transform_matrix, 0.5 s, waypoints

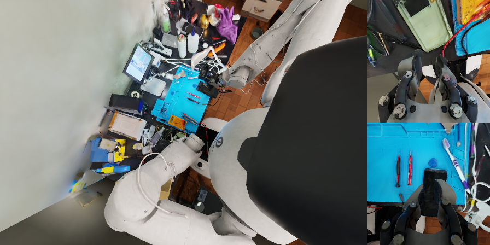R 263 -331 117, 58 5 -81, 9 -100 0, 17. L 223 62 78, 16 1 -99, -24 -97 -5, 21. Camera 236 33 895, 5 -10 -99, -90 -44 0
right matrix: 0.809 0.087 0.582 0.263 0.068 -0.996 0.054 -0.331 0.584 -0.004 -0.812 0.117; gripper: 0.017
left matrix: 0.957 -0.241 0.159 0.223 -0.246 -0.969 0.010 0.062 0.152 -0.049 -0.987 0.078; gripper: 0.021

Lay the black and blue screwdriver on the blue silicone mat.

right matrix: 0.809 0.086 0.582 0.263 0.068 -0.996 0.054 -0.332 0.584 -0.004 -0.812 0.117
left matrix: 0.928 -0.321 0.188 0.199 -0.344 -0.933 0.108 0.229 0.141 -0.165 -0.976 0.052
